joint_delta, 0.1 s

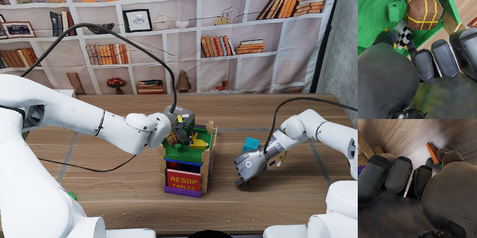R joints 9 -51 -90 -69 -113 43 -59, 481 -211 11, 34 5 -94, 14 -99 0, 12, tips -55 -153 228, -55 -174 228, -28 -136 138, -7 -141 132, 7 -152 120. L joints -52 40 128 -132 -19 51 13, 522 2 210, 9 -2 -100, 99 -12 9, 16, tips -61 154 218, -61 178 218, -32 148 126, -15 158 120, 5 162 111. Camera -182 47 963, 73 -2 -68, -4 -100 -1

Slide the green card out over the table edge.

R500500500500500500500494m500500500 L474520488480478508481503t500501500i500499500m500500500r500500500
